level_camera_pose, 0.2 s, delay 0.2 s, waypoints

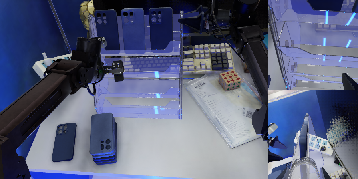R 94 465 694, -99 -5 15, 13 30 94, 41. L -174 556 580, 4 69 72, 100 -2 -4, 87. Camera 766, -9 74 66, 99 12 0
R524616424401495515513530594041 L457639395504569572600498496087

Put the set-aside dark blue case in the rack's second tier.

R524616423401495515513530594026 L447649388504576565600498497088
